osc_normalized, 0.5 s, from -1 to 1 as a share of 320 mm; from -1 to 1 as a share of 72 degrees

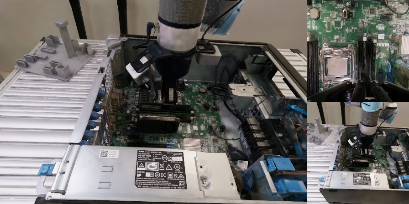R 375 -60 65, 0 -2 -100, 100 -5 0, 2. Camera 680 -119 392, -69 6 -72, 4 100 5

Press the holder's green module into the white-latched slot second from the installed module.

[-0.002, -0.001, -0.012, 0.000, 0.000, 0.000, 1.00]
